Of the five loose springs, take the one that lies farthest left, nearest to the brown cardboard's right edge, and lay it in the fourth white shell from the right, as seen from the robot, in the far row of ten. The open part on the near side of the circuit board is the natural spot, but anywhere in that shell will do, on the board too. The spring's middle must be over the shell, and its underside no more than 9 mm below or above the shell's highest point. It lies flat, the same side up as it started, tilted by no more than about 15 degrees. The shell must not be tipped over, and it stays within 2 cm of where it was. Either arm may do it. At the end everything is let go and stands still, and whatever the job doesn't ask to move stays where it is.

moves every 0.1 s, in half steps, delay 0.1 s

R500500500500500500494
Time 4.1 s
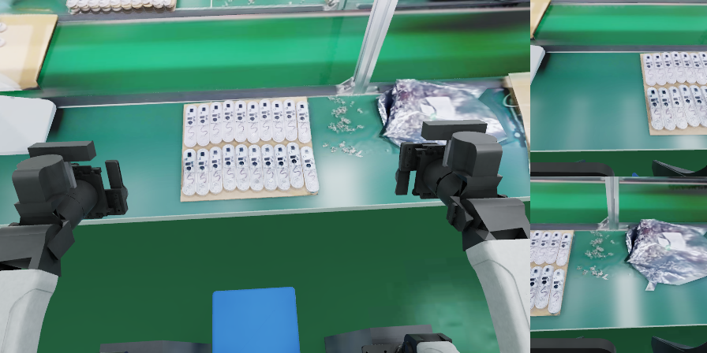C565 R574670330500567575600498502072 L421670322499567575600499502074

R499502503500500500494
R497508510500498500491
R493514516500496500500
R485532527498490501490
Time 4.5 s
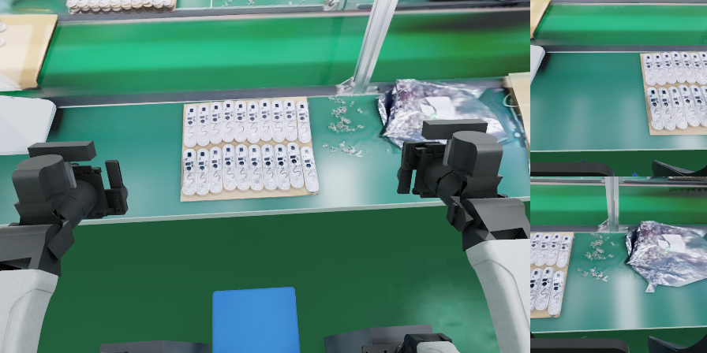C565 R574669331500564576600498502058 L421670322499567575600499502074

R480552536494488500500
R464582551489482500490
R452606558485478499500
R437632565483474500490
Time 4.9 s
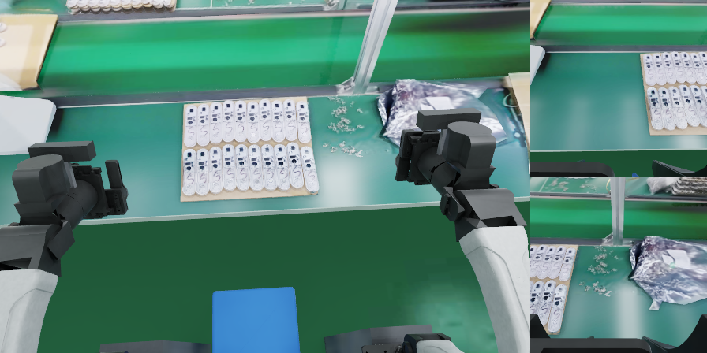C565 R569672344494559580600499509046 L421670322499567575600499502074

R428652569480474499500
R421664572478474500490
R417668573478474498500
R420662570480476499490
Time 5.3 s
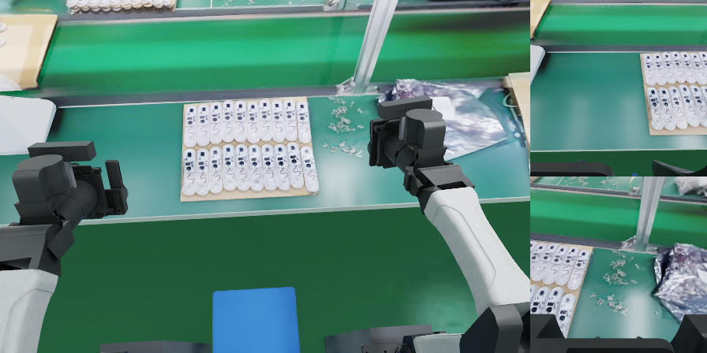C565 R559690358485561577598499520033 L421670322499567575600499502074

R423646573487478499500
R431614572491482499491
R441594568496484500500
R455578554496488500500
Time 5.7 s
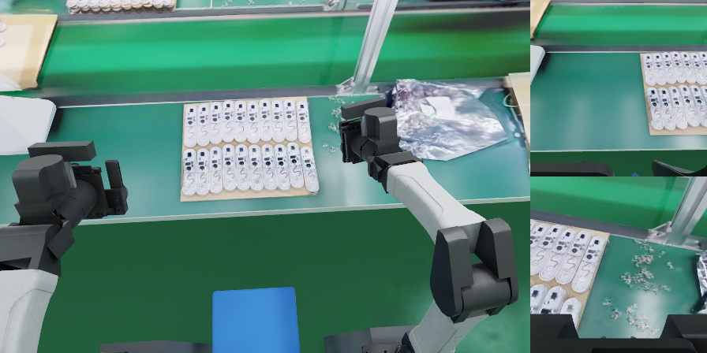C565 R547710372478564573596500529022 L421670322499567575600499502074

R465574542493492498500
R474564527493494498500
R478554519495494498500
R484544508493496498500
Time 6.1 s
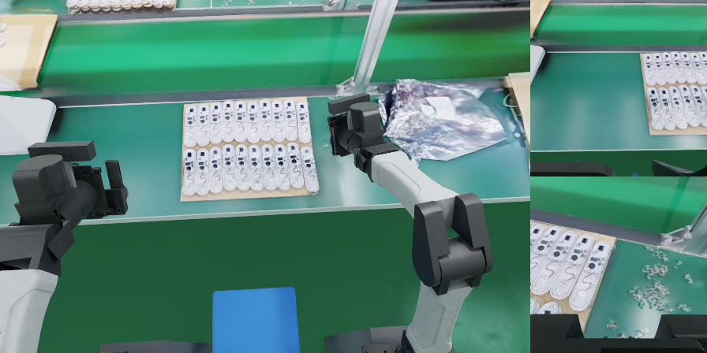C565 R544716378477564573595500530022 L421670322499567575600499502074

R488538502493496498500
R490534497493496498500
R491536493493496498500
R491538493493496498500
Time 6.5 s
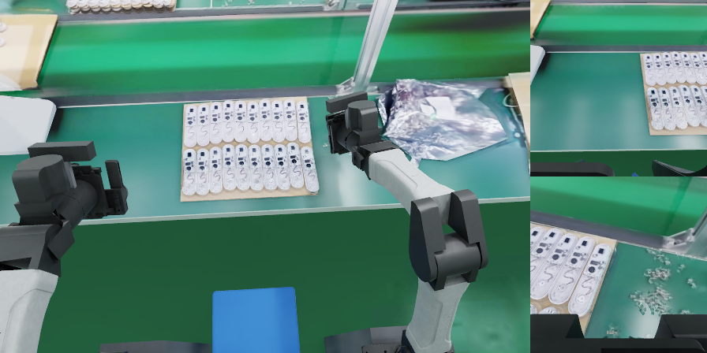C565 R544716379477564573595500531022 L421670322499567575600499502074

R491538493493496498500
R493532492493496498500
R493520494
R497506497
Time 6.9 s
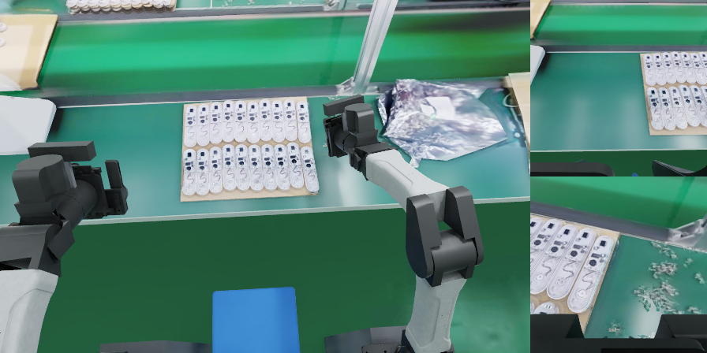C565 R543720378476566571595500532022 L421670322499567575600499502074

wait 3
R499504503
R496506506
R492512514
R488514518
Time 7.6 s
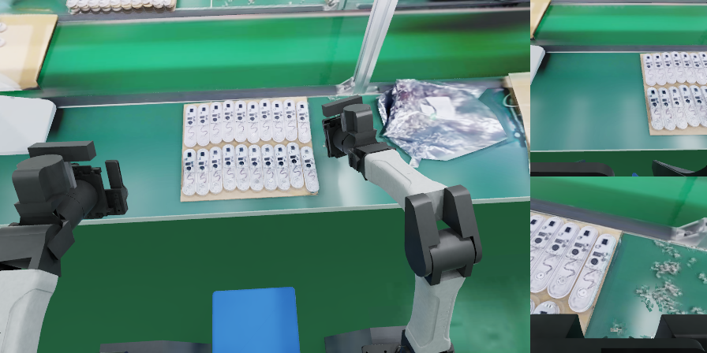C565 R542721379475567570595500533022 L421670322499566575600499502074

R489518517
R492520514
R498520511
R501516508
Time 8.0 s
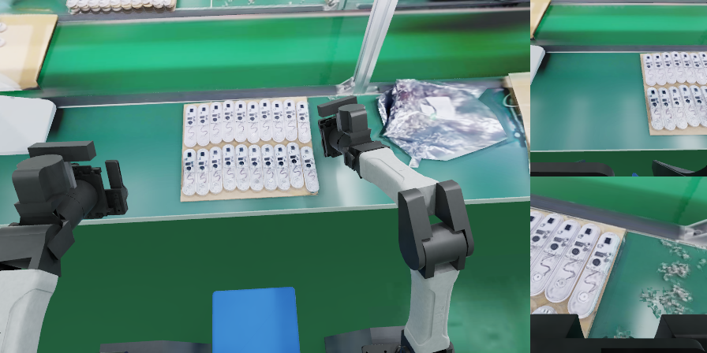C565 R540725381475567570594500533022 L421670322499566575600499502074

R500512506
R502510506
R503510503
R503510501
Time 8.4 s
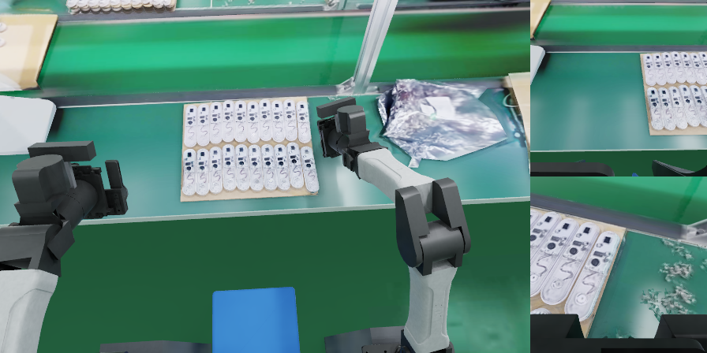C565 R540726381475566570594500533022 L421670322499566575600499502074

R502508499
R504506499
R504506499
R504506499
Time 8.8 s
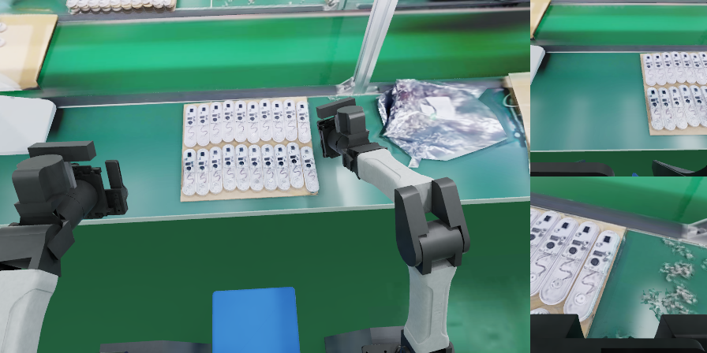C565 R540727382475566571594500534022 L421670322499566575600499502074

R503508497
R503508497
R503506497
R500506496
R503506497
R503506497
R501506497
R500504496
R501504497
R501504497
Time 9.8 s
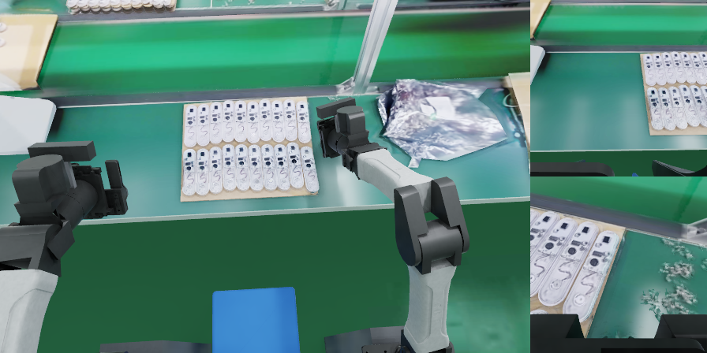C565 R540727382475566571594501533022 L421670322499566575600499502074

R501502497
R501502497
R501504497
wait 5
R501502497
hold
hold
R499502498500500500477
R499502498500500500477
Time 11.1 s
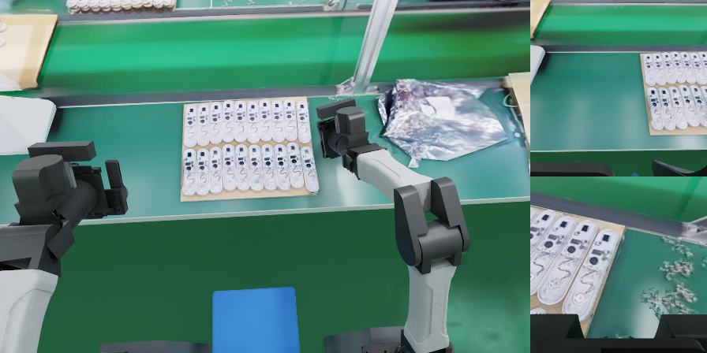C565 R541727382476566571595500532009 L421670322499566575600499502074

R499502496498500501490
R499502496498500501492
R499502496498500501492
R499502496500500500492
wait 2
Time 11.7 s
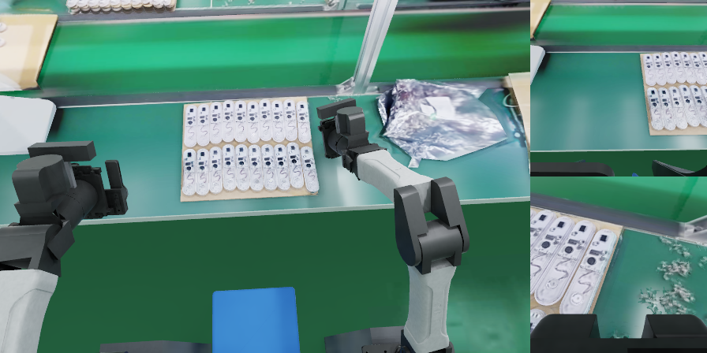C565 R541727382476566571595500532008 L421670322499566575600499502074

R499502496
hold
hold
R499502496
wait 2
R497492499
R498482501503500501492
R496458506508500503492
R495436508512500504492
R486408514517498504492
R478382519522498507492
R448366531524500508492
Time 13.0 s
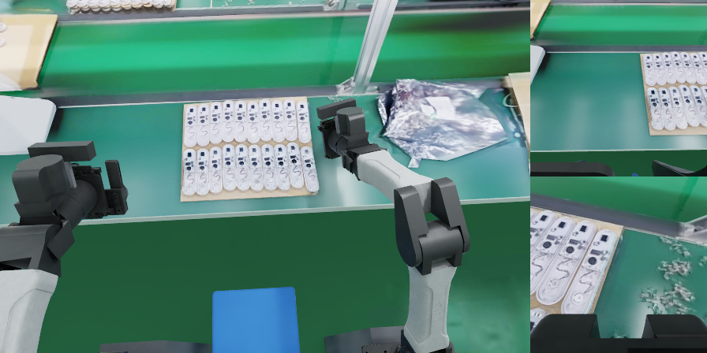C565 R540726381476566571595500532008 L421670322499566575600499502074

R424358542527500509492
R391372555523500508492
R375388564520502507492
R369422566513506506492
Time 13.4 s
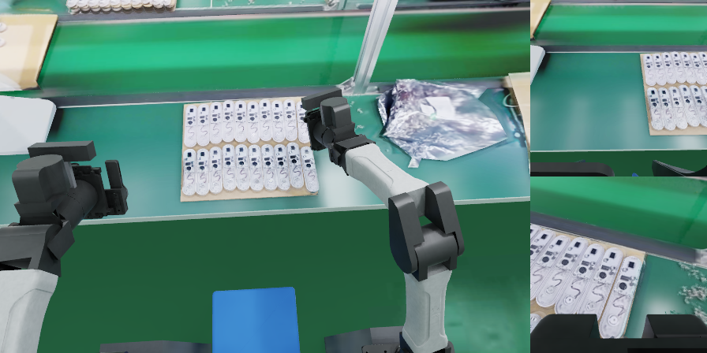C565 R520710387471560575593501536008 L421670322499566575600499502074

R374466556503508503492
R394488548501508502492
R409484546503508503492
R441476542507508502492
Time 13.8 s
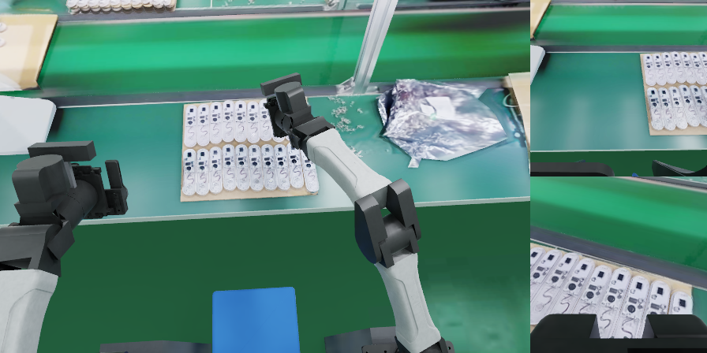C565 R502714390472564571593501536008 L421670322499566575600499502074

R464470540510508503492
R486480529507508502492
R498494522505506502492
R503508514502506499492
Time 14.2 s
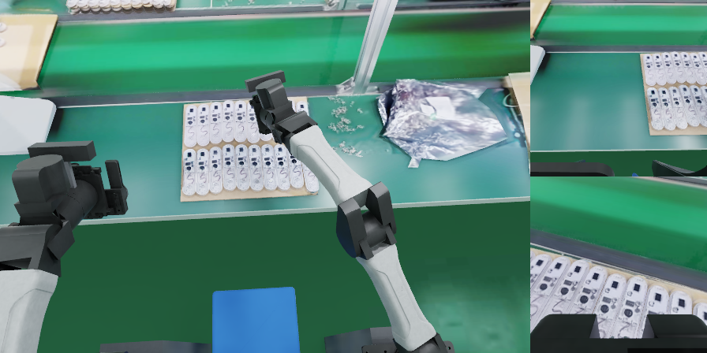C565 R498716393474565571594501534008 L421670322499566575600499502074

R504516511
R502518512502504499492
R504518509499502498492
R505520507
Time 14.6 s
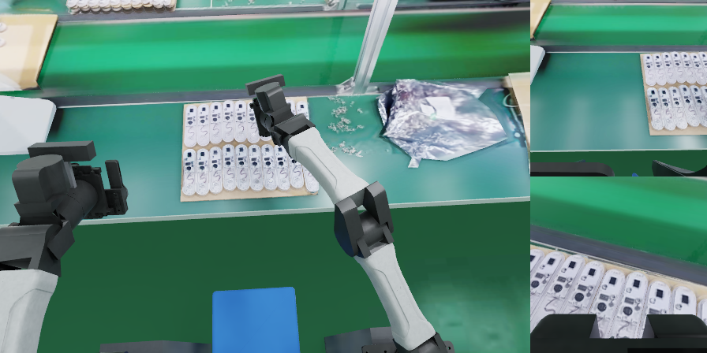C565 R498722393475567570594501533008 L421670322499566575600499502074

R503516507
R502496510
R502492510502502499492
R505496507
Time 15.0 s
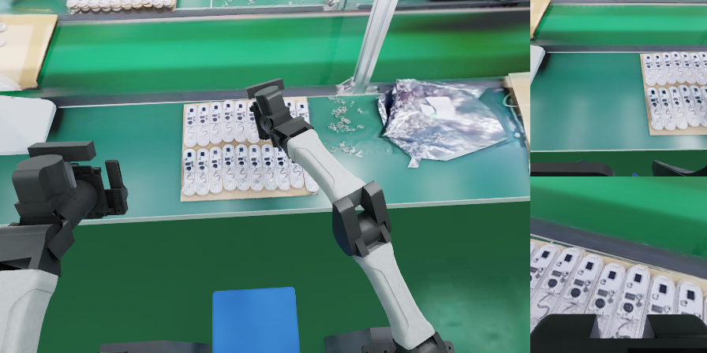C565 R498723393475567570594500533008 L421670322499566575600499502074

R502492510
R502490510
R502490512
R502490510
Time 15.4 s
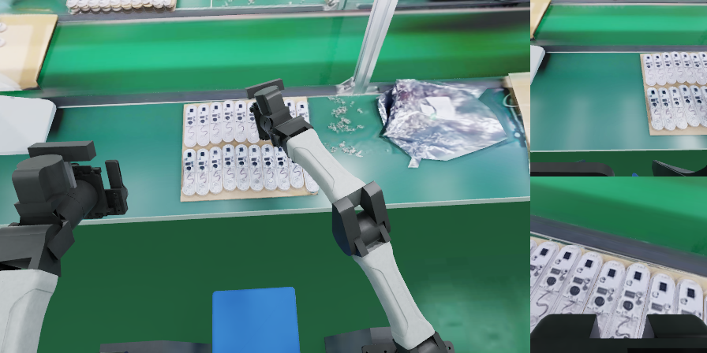C565 R498724393476568570594500533008 L421670322499566575600499502074

R501490508
R502490506
R501490504
R501492504
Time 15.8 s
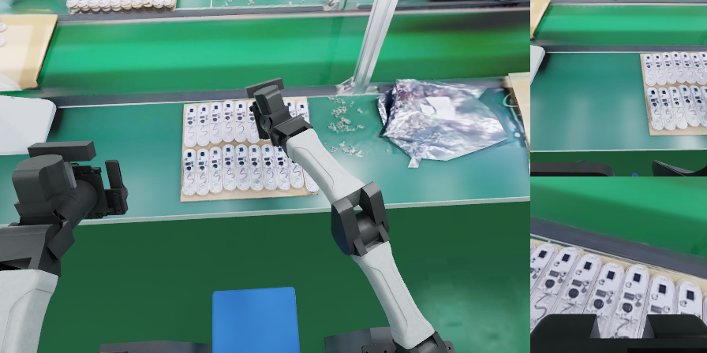C565 R498724394476567570595500533008 L421670322499566575600499502074

R501492504
R501492502
R501494502
R501496502
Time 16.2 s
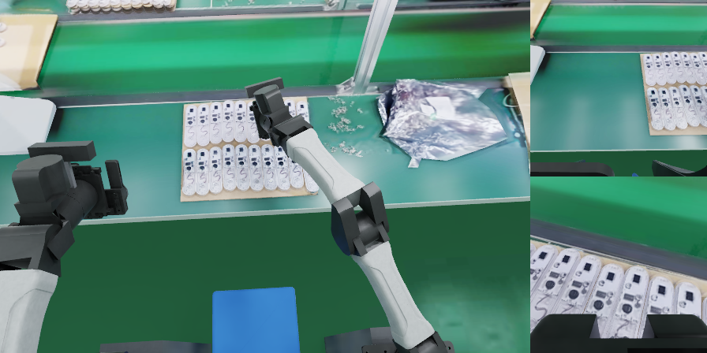C565 R498723394476567570595500532008 L421670322499566575600499502074

R501496502
R500496500
hold
hold
R500498500500500500515
R500498500500500500515
R500498500501500502514
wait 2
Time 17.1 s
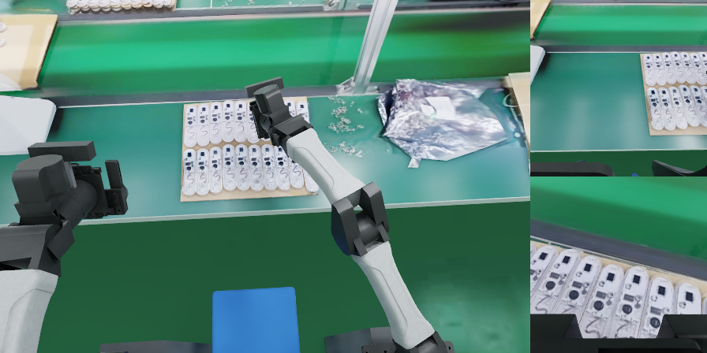C565 R498723394476567571595500532023 L421670322499566575600499502074

hold
R500502496
R501494497500498500500
R499482498503498501500
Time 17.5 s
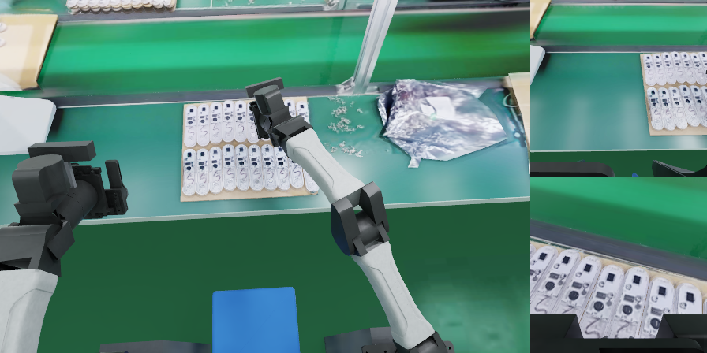C565 R498724394476567570595500532023 L421670322499566575600499502074

R498460501505498502500
R496444501508498503500
R495424504510498505500
R496408506514500508500
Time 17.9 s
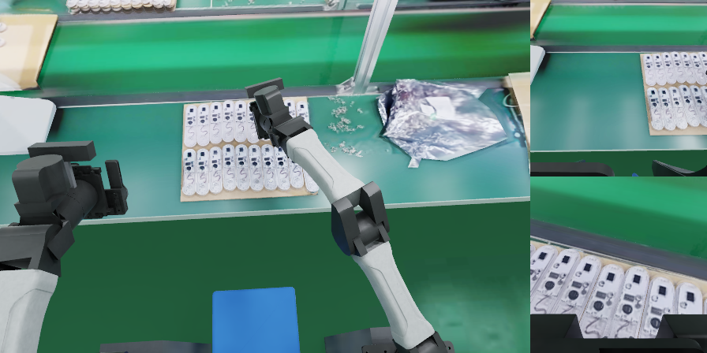C565 R498723394476566571595500532023 L421670322499566575600499502074

R498396501516500507500
R500396496516500509500
R504408483514500508507
R511428472510500505507
